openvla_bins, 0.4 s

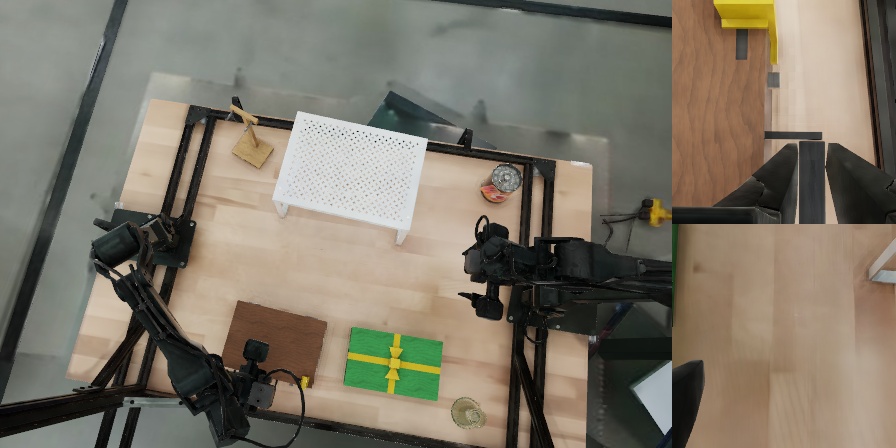R 267 102 936, -46 16 87, 17 -95 26, 79. L -152 354 977, 44 35 83, -24 93 -27, 11. Camera 1147, 0 -27 -96

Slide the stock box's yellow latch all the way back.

128 128 128 128 128 128 254 177 125 127 132 111 132 33
